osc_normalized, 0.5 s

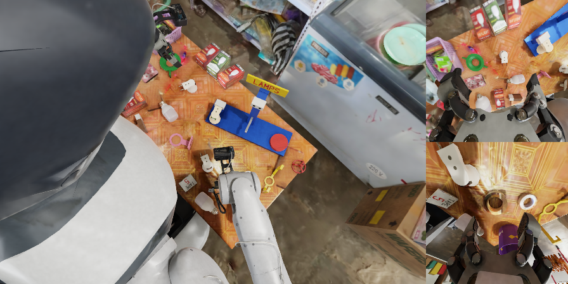R 243 -155 77, 11 15 -98, 80 -60 0, 91. L 410 297 231, 44 -16 -88, -34 -94 0, 121. Camera 128 -177 925, 20 19 -96, 71 -71 1

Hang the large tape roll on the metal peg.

[-0.041, 0.022, -0.046, -0.018, 0.017, 0.051, -0.50, 0.000, 0.000, 0.000, 0.000, 0.000, 0.000, -1.00]
